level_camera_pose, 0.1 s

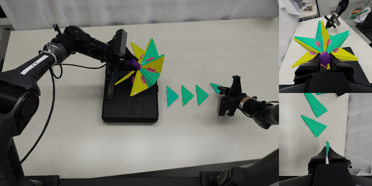R 364 716 377, -27 62 74, -8 -78 62, 4. L 5 582 400, 82 57 4, -8 18 -98, 26. Camera 762, 4 90 44, 100 -4 0
R591679344473562574492422562004 L501645350582557504492518402026

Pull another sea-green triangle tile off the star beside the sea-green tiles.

R591679344473562574492422562000 L502645349582557503491517402000
